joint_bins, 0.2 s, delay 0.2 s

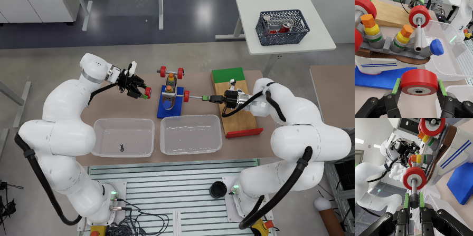R joints 4 -6 -7 -151 95 94 -76, 428 -172 203, 17 99 1, 37 -6 -93, 17. L joints -52 7 47 -119 -63 94 113, 475 130 199, -27 -82 -50, -95 16 27, 62. Camera -146 5 1179, 43 -3 -90, -5 -100 1

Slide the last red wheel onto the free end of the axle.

128 128 128 128 128 128 128 1 128 128 128 128 128 128 128 67
